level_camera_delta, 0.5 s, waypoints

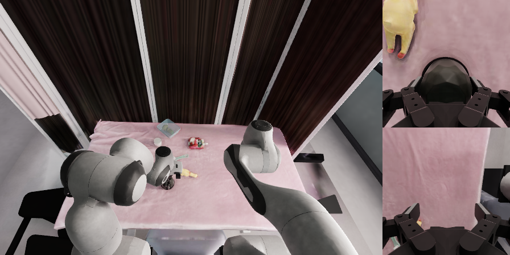R 261 791 403, 2 100 -3, 3 -4 -100, 85. L -107 1049 469, 0 100 0, 3 0 -100, 70. Camera 1091, 2 76 65, 100 -3 0

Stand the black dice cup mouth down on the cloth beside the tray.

L497454496497499501460
